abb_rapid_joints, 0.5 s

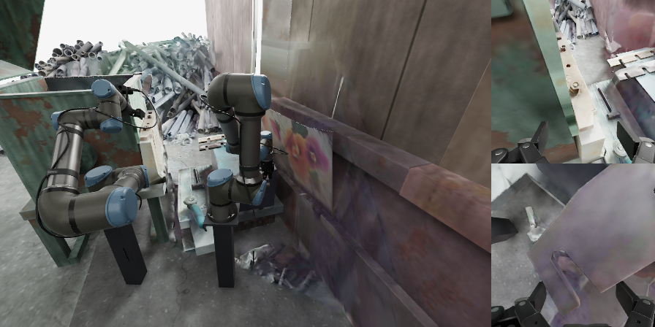R joints -106 -90 -146 -31 86 -75, 279 -512 4, 4 -6 -100, 86 -51 7, 88. L joints -69 -18 -134 -66 83 13, 259 198 406, 80 15 -59, 11 -99 -10, 87. Camera -829 -426 742, 88 3 -48, 4 -100 0
T_ROB_R: MoveAbsJ [-105.5,-90.4,-146.1,-31.3,86.4,-75.2], vmax, fine, tool0;
T_ROB_R: g_MoveTo 87.6;
T_ROB_L: MoveAbsJ [-69.3,-18.1,-133.6,-65.7,83.1,13.2], vmax, fine, tool0;
T_ROB_L: g_MoveTo 87.2;

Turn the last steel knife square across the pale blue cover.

T_ROB_R: MoveAbsJ [-97.8,-86.4,-150.3,-31.5,86.3,-62.2], vmax, fine, tool0;
T_ROB_R: g_MoveTo 87.5;
